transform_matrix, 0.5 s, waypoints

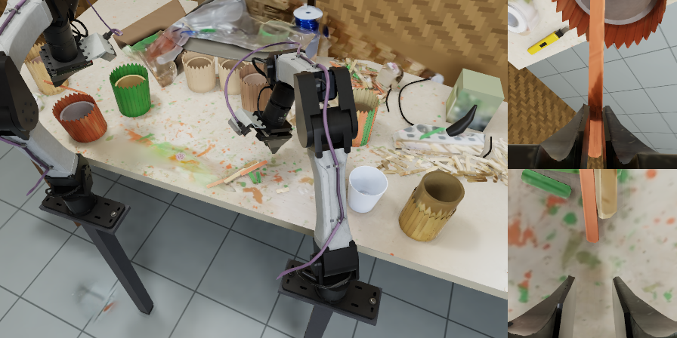R 309 -70 59, -32 25 -91, 63 78 -1, 25. L 202 446 219, 16 27 -95, -62 -72 -31, 9. Camera -362 -270 852, 58 21 -79, 34 -94 0
right matrix: -0.707 0.632 -0.318 0.309 0.579 0.775 0.251 -0.070 0.405 -0.007 -0.914 0.059; gripper: 0.025
left matrix: 0.770 -0.617 0.162 0.202 -0.636 -0.723 0.271 0.446 -0.050 -0.312 -0.949 0.219; gripper: 0.009

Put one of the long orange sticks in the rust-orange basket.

right matrix: -0.708 0.576 -0.409 0.300 0.527 0.816 0.237 -0.053 0.470 -0.048 -0.881 0.049; gripper: 0.026
left matrix: 0.783 -0.590 0.197 0.202 -0.620 -0.719 0.313 0.462 -0.043 -0.367 -0.929 0.218; gripper: 0.000
